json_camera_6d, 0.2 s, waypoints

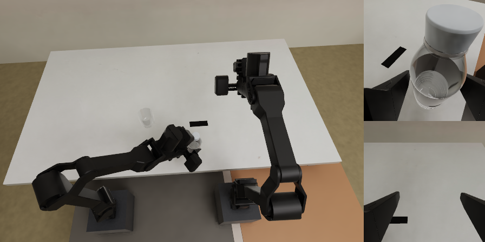R 197 -140 744, -3 -34 94, 100 -4 2, 86. L 45 90 824, 67 -10 73, 57 70 -42, 62. Camera 856, -1 -51 -86
{"right": {"position": [0.197, -0.140, 0.744], "rotation": [-0.033, -0.939, -0.343, 0.999, -0.042, 0.020], "gripper": 0.086}, "left": {"position": [0.045, 0.090, 0.824], "rotation": [0.471, -0.705, -0.530, 0.572, 0.702, -0.424], "gripper": 0.062}}

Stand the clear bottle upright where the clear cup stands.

{"right": {"position": [0.197, -0.140, 0.744], "rotation": [-0.033, -0.938, -0.344, 0.999, -0.042, 0.019], "gripper": 0.086}, "left": {"position": [0.045, 0.090, 0.824], "rotation": [0.469, -0.705, -0.532, 0.573, 0.701, -0.424], "gripper": 0.052}}
